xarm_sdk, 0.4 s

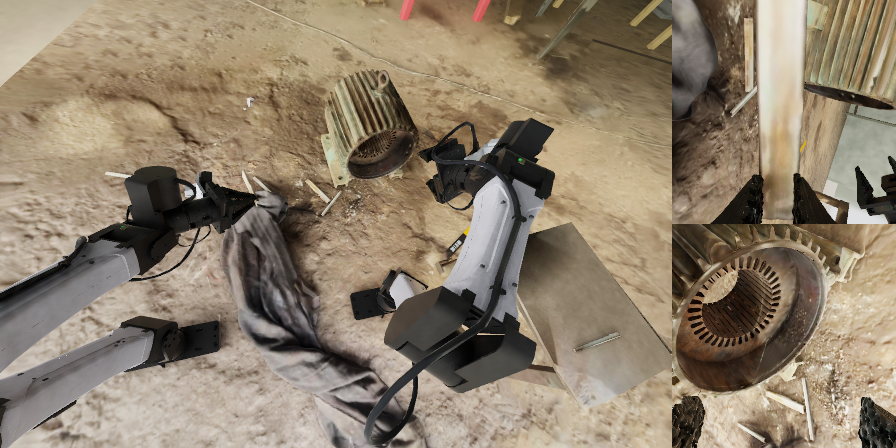R 255 -375 241, 75 7 -66, -59 -38 -71, 77. L 275 48 162, 42 -80 -42, 27 -33 90, 17. Camera -43 -46 651, 41 -18 -90, -20 -97 10
right.set_servo_cartesian([255.3, -374.5, 241.5, -133.0, -13.9, -72.1])
right.set_gripper_position(699)
left.set_servo_cartesian([274.8, 48.4, 161.7, 114.9, 4.4, 29.6])
left.set_gripper_position(154)

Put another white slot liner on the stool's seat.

right.set_servo_cartesian([316.1, -256.3, 251.4, -114.6, -6.7, -61.5])
right.set_gripper_position(707)
left.set_servo_cartesian([242.2, 15.6, 244.2, 91.6, 0.4, 13.0])
left.set_gripper_position(0)
